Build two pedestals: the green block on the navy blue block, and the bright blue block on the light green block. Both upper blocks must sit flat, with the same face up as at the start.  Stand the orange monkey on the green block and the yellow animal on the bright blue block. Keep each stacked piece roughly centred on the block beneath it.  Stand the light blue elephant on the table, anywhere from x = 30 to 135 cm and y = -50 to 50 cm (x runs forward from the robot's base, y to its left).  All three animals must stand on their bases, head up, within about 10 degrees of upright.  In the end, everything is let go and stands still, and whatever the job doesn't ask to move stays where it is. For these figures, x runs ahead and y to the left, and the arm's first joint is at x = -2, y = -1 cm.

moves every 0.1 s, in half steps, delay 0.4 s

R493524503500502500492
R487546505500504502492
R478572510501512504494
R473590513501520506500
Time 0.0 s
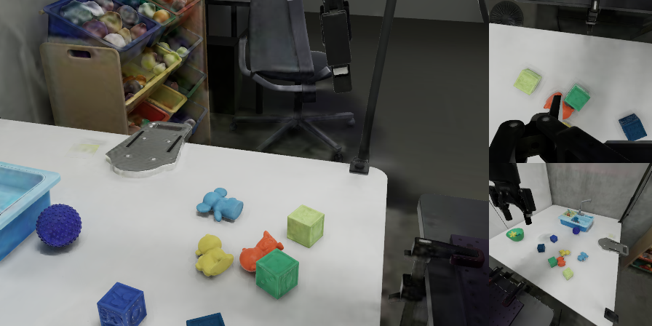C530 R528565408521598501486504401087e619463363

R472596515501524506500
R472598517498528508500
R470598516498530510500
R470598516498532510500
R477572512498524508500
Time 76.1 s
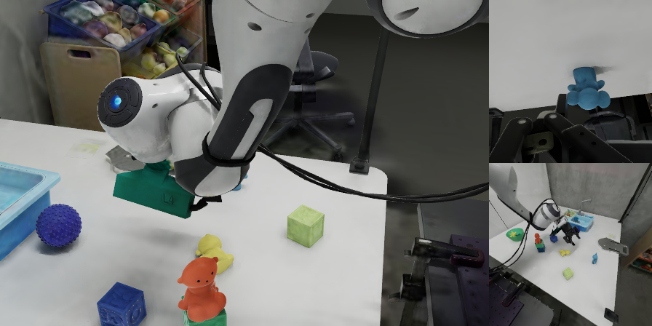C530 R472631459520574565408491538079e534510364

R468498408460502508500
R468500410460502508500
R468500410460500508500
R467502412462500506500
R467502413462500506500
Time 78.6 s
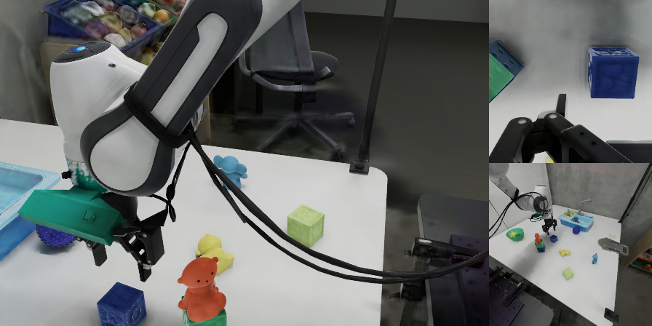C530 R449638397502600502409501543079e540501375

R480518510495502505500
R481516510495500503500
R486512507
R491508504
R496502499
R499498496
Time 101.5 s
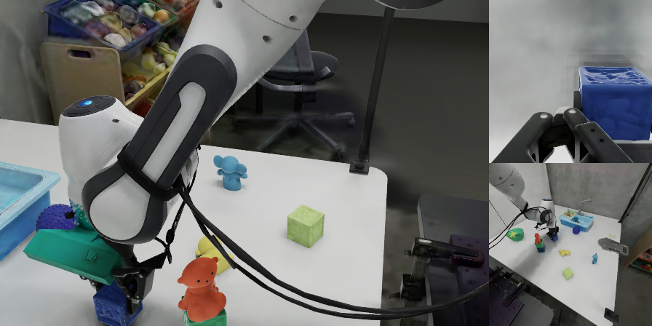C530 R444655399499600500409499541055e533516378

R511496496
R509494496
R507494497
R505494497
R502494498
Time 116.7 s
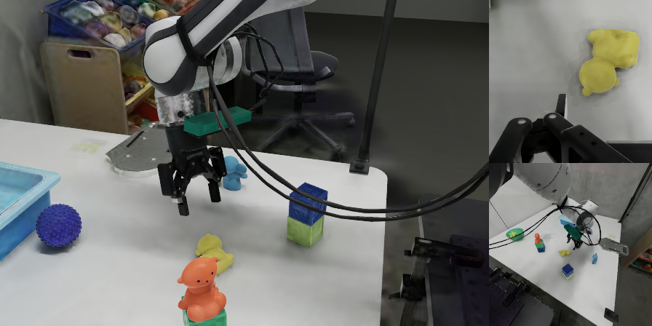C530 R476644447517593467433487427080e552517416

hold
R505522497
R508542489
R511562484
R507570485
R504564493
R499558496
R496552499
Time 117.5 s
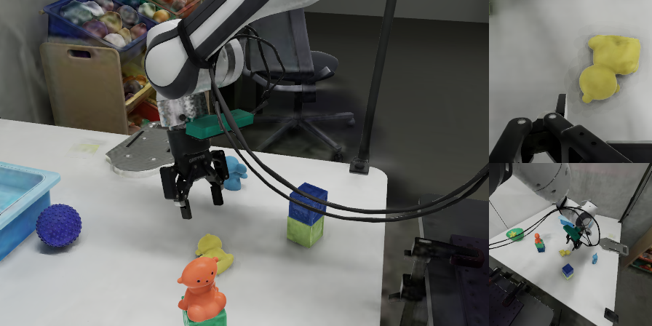C530 R478646444518593467433487427080e552517416

R494548501
R493540503
R493538503
R493536503
R493538503
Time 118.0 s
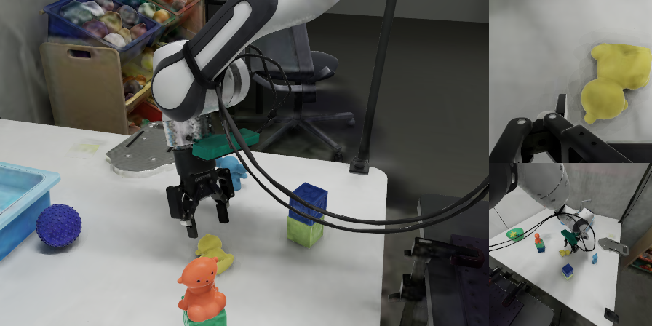C530 R480653441518592466433487427080e551519416

R491536504
R491536504
R491536504
R491532504
R491528506
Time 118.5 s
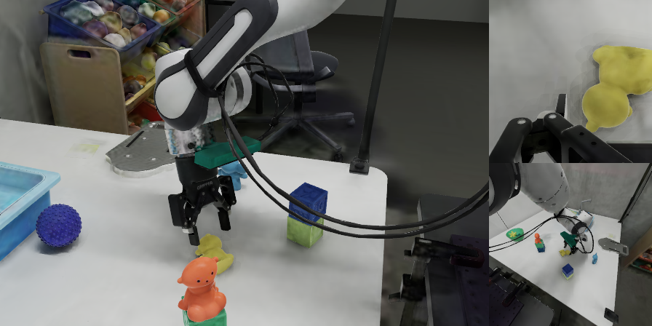C530 R480657440518592466433486427080e551521417

R491524506
R488522508
R488522508
R488522508
R490520508
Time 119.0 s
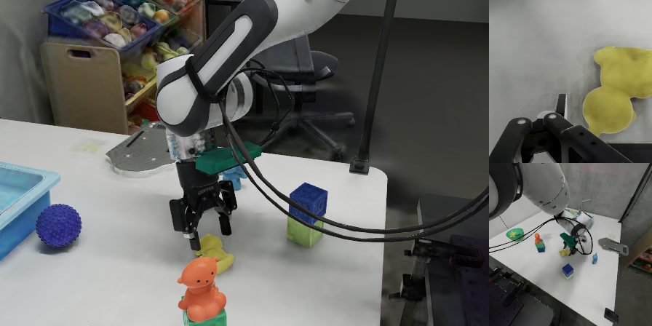C530 R481659440518592466433486427080e550522417

R492514507
R492508507
R494502507
R495498505
hold
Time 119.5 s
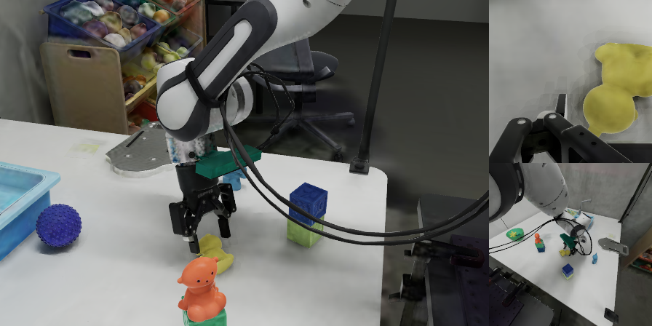C530 R480661440517593467433487427080e550523417

hold
R503498496
R505500497
R505500497
R505498497
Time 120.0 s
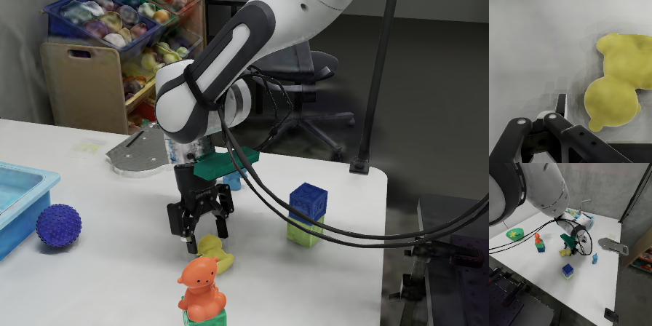C530 R479661441517593468433487427080e550524417

R505498497
R503498496
R503498496
R503498496
R502498498
R502498498
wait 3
R500498500500500500460
R500498500500500500460
R500498500500500500460
R500498500500500500460
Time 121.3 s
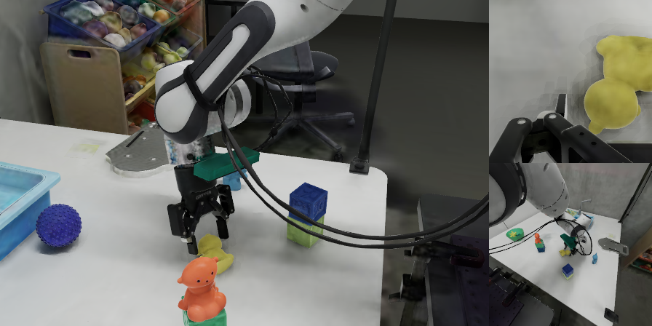C530 R479662441517593468433487427080e550524417

R500498500500500500460
R502498500500500500460
R502500500500500500460
R500502498500500500463
R500502498500500500463
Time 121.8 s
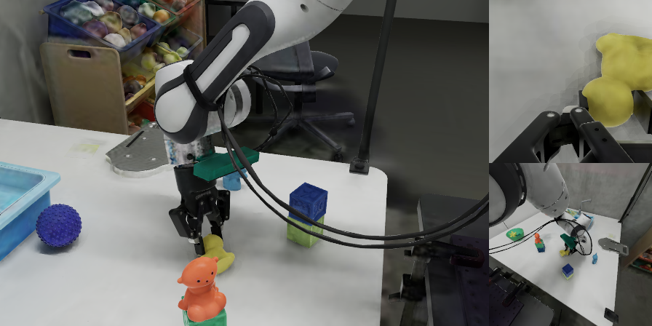C530 R479661441517593468433487427041e549524416

R500502498500500500463
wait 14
R500482500
R500464500
R500438500
R500412500
R502398500
R504392501
R506416499
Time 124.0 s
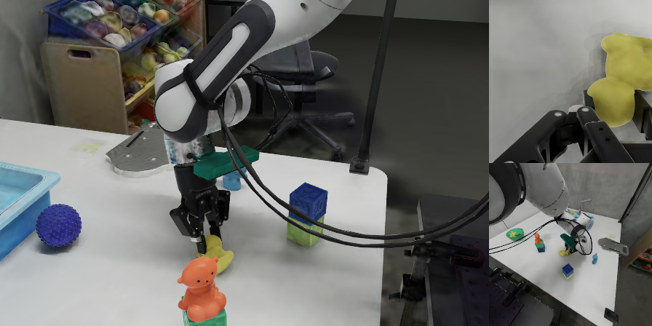C530 R479660441518593468433487426037e550522416

R509442498
R509464496
R507476495
R505480497
R502478500
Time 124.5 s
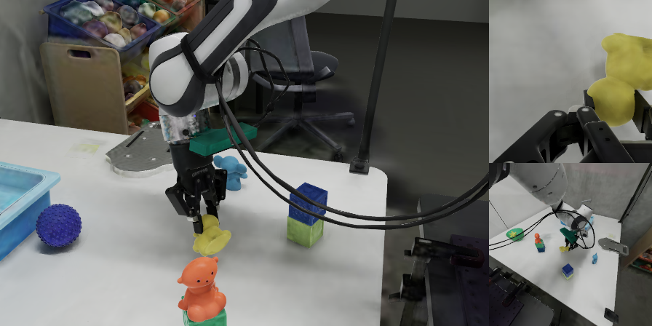C530 R478649441518594470434489426037e551516415

R502478500
R502480500
R500486498
R499494496
R499502496
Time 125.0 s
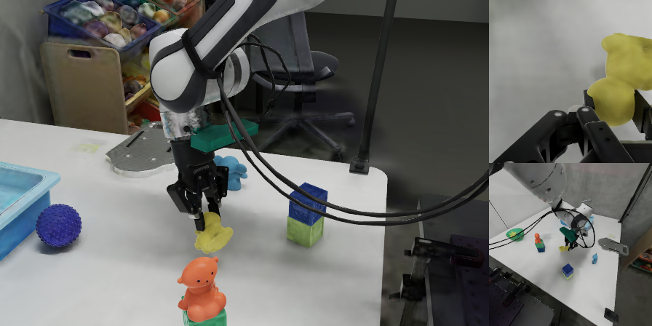C530 R479647441518593469434489426037e552514414

R499506496
R498506498
R498504502
R495504503
R495502503
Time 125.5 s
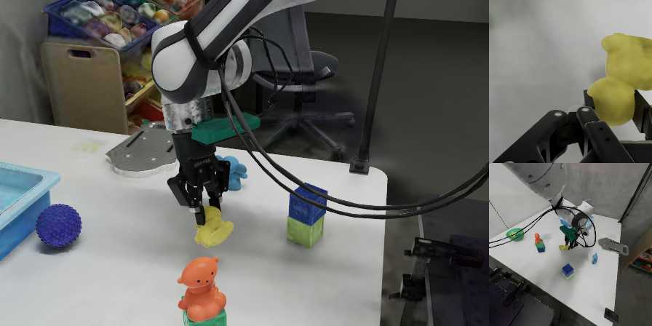C530 R480645441518593468433487427037e553512415

R495502503
R495502503
R495502503
R495502503
R495502503
R495502503
R495504503
R497504504
R498504502
R498504502
R498504502
R498480502
R498454502
R504414501502504500490
R513378499504506501490
R526376495511518504490
R540390492517530508490
R551418488523540509490
R560442488527546510490
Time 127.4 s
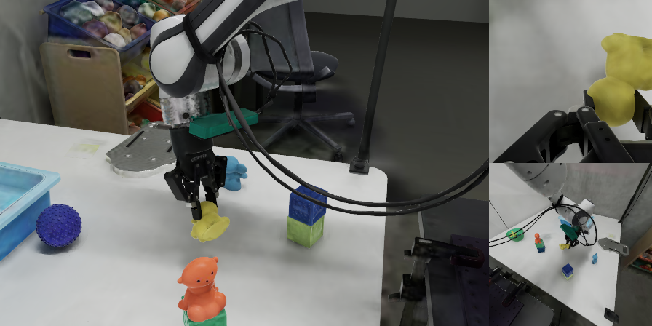C530 R477639443515594469433486427037e555508413

R562456488531548510490
R564460489533550509490
R564460489533550507490
R564458489534550505490
R561458490536548503490
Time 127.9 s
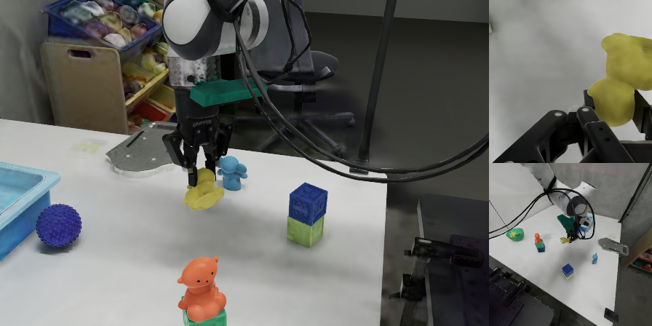C530 R477625444503597477422488438037e561495408

R561458492538548504490
R561460492538546502490
R561462492536546501490
R561464492537546499490
R558466494537546499490
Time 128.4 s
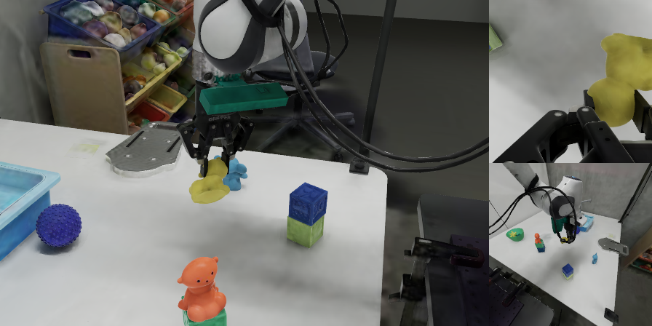C530 R483621445493600497408493461037e566483399

R557468493537546499490
R555470493535546499490
R553472493533544499490
R555474493534544495490
R560474496533544490490
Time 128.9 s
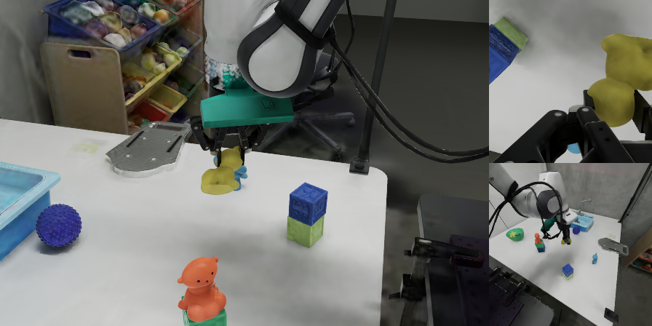C530 R491616447498597525401500490037e567477386

R560474498535546489490
R557474502533544487490
R554474505535544487490
R551474511534542485490
R548478514536540483490
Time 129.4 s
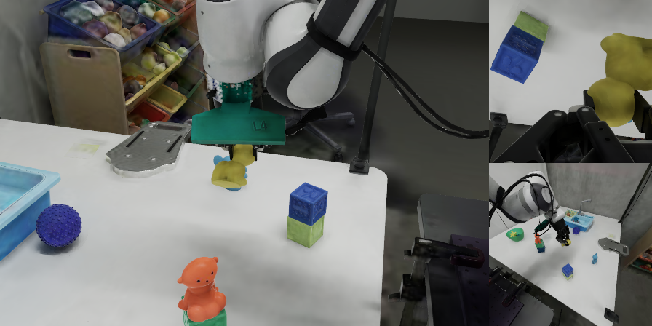C530 R496613447508591542401503514037e566476379

R545482518535540481490e458526467
R543486519535540479490
R541490517534540476490
R540492512532540474490
R538494512528540473490
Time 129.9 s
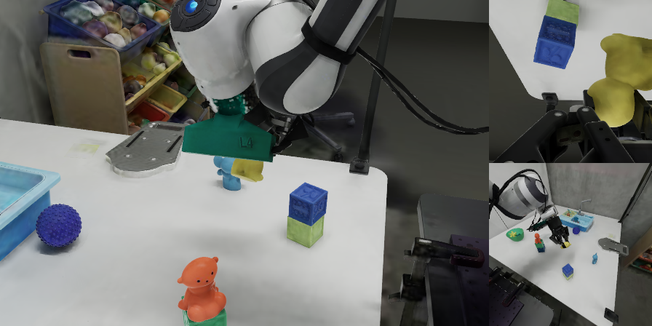C530 R506609446531579553410507542037e563477373

R538494514528540473490
R538494514526540473490
R540494514526540471490
R538494512525538470490
R538496512523538468490
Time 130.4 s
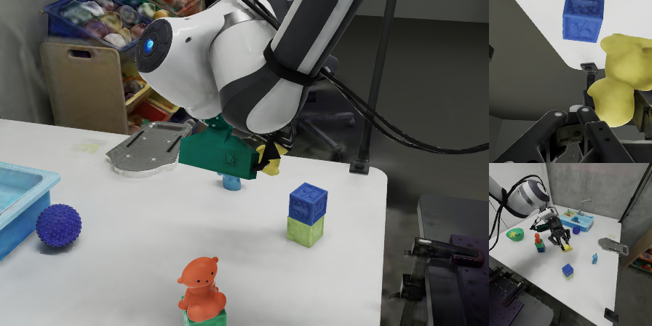C530 R513607448555564554423512563037e554484369

R536498512521538468490
R536502514519538467490
R536506516517538467490
R536510516515538466490
R531516517513536468490
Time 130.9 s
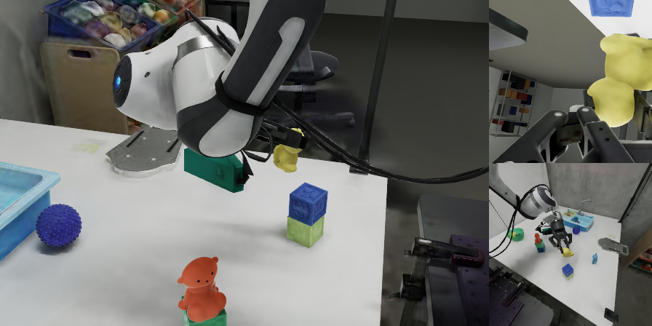C530 R520607448574548547440516578037e544494368

R528520514511536468490
R522532513508532471490
R518540512507526475490
R510536510504518480490
R505532507503512486490
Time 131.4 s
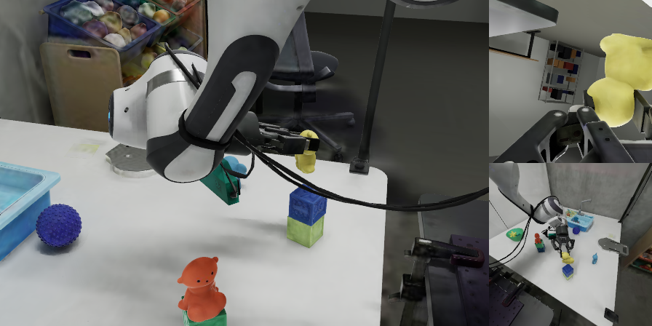C530 R527608449591527531464519591037e534512371

R501526504500508492490
R500520502499506496490
R500516502498506498490
R504514503498506498490
R505514503498506498490
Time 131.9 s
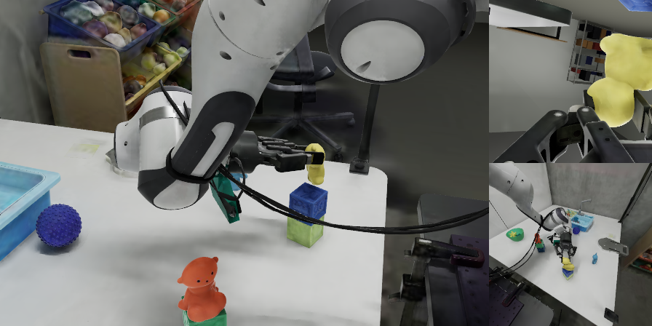C530 R529616450596517522474519595037e530526376

R505514503498506498490
R506514501498506498490
R506510501498506498490
R506504501500506498490
R508500502500506498490
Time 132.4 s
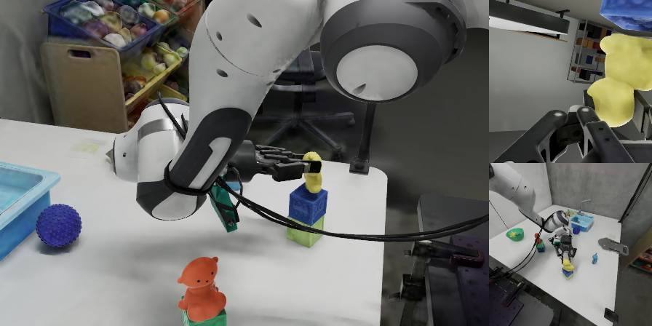C530 R528620451596517522475519595037e529531376

R508496502500506498490
R508496502500506498490
R508496502500506498490
R506498501
R504498501
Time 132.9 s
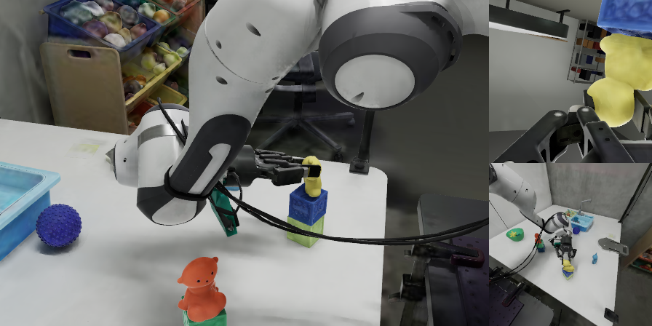C530 R528622451596517522475519595037e529532377

hold
hold
hold
hold
hold
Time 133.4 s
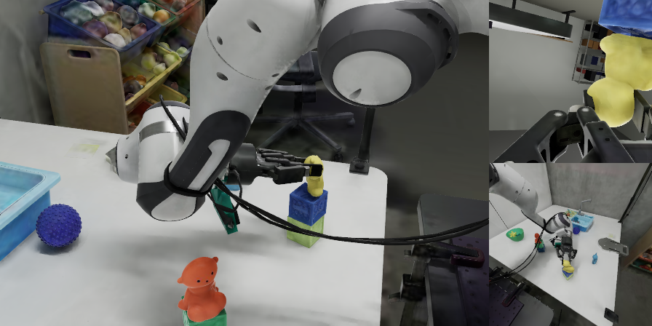C530 R529621451597516519478521595037e529533379

R499498504
R501496504
R499496504
hold
hold
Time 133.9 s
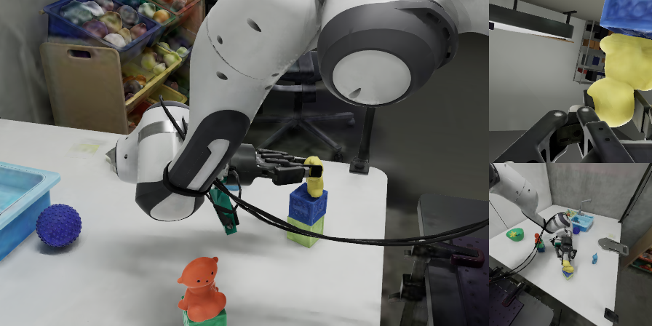C530 R529622450597516519478520596037e529533379

hold
hold
hold
R500500500500500500540
R500500500500500500540
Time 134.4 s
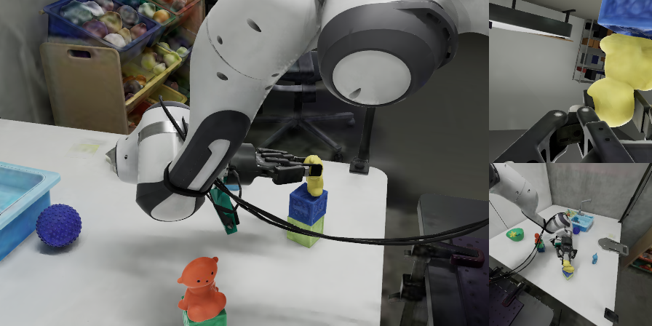C530 R529621451597516520477519595037e529533379

R500500500500500500540
R500500500500500500534
R500500500500500500525
R500500500500500500515
R500500500500500500505
hold
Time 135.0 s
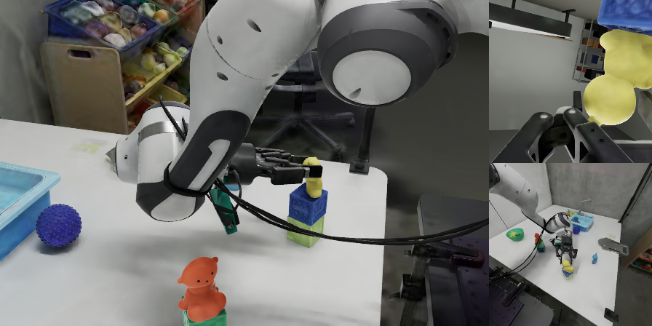C530 R529621451597516520477519595060e529533379

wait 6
R477496495
R451490488
R464458468
R484430450
R531410439
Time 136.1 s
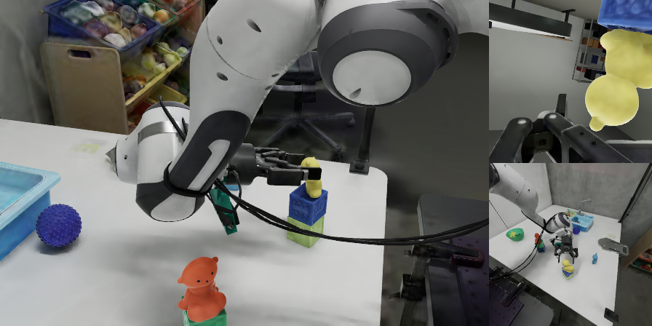C530 R529621451597516520477519595079e529533379

R571394435
R592400441493502503500
R596414449495502505500
R575448464494500509500
R554474478494498509500
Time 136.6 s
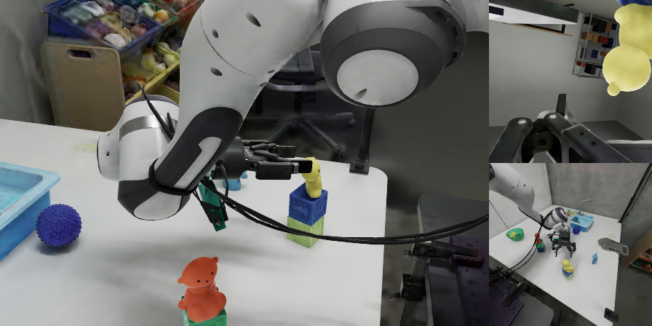C530 R526611444597513521477518596079e530527374

R535492489496496509500
R524502495496496507500
R517504497498496508500
R513504499499496506500
R509500496499496506500
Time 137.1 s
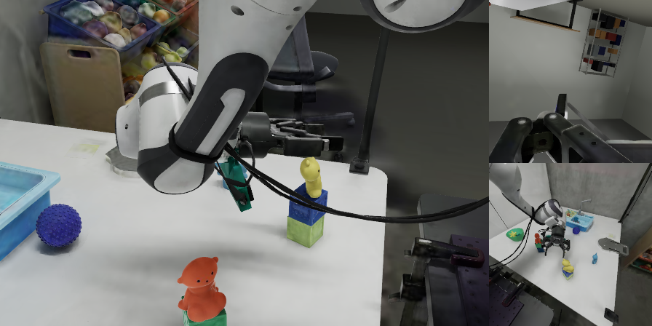C530 R535599438598512518480519596079e534512369

R507498495
R505498497
hold
hold
R498504500
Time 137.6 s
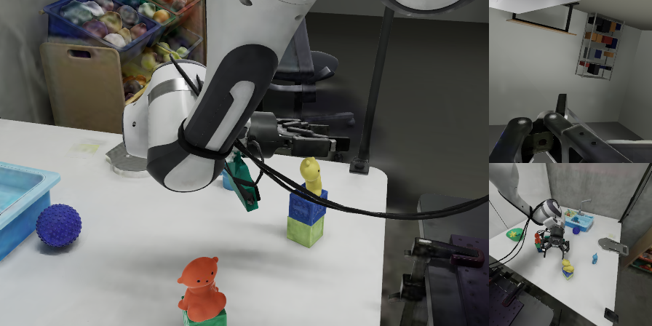C530 R537600438597515520477519595079e535509369

R498506502
R498504502
R499504504
R499504504
R499504504
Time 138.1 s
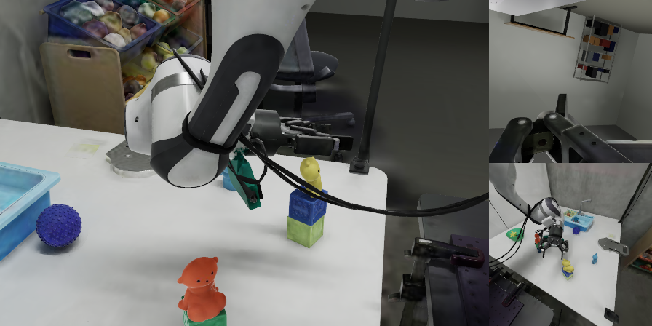C530 R538599437597516520477520595079e536506368

R499504504
R497504504
R497502504
R496502501
R496502501
R496502501
R496500501
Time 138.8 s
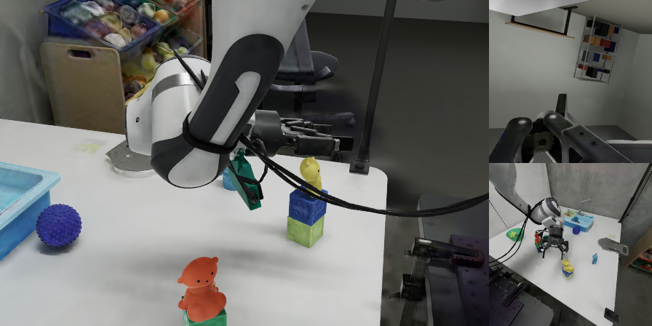C530 R538600438597516520477520595079e536507369

hold
hold
hold
hold
hold
hold
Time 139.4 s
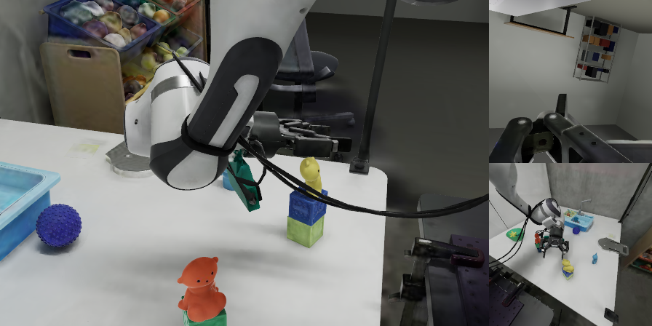C530 R537600438597516521476519595079e536507369

hold
hold
hold
hold
hold
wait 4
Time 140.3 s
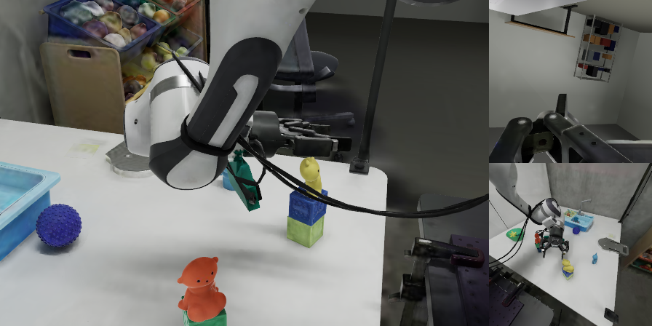C530 R537600438597516520477519595079e536507369

done
